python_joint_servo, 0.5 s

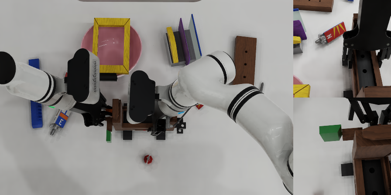R joints 68 115 -129 -32 -104 -60 123, 367 -9 47, 1 26 -97, 100 0 0, 52. L joints -49 -96 128 46 -97 -61 80, 373 97 84, 1 -48 -88, -100 0 -1, 7. Camera 165 5 950, 27 0 -96, 0 -100 0
right.servo_j([1.189, 2.016, -2.249, -0.553, -1.816, -1.052, 2.147])
right.gripper.move(0.052)
left.servo_j([-0.860, -1.671, 2.239, 0.799, -1.688, -1.060, 1.400])
left.gripper.move(0.007)

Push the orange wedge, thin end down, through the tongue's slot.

right.gripper.move(0.010)
left.servo_j([-0.864, -1.693, 2.240, 0.757, -1.691, -1.051, 1.429])
left.gripper.move(0.000)
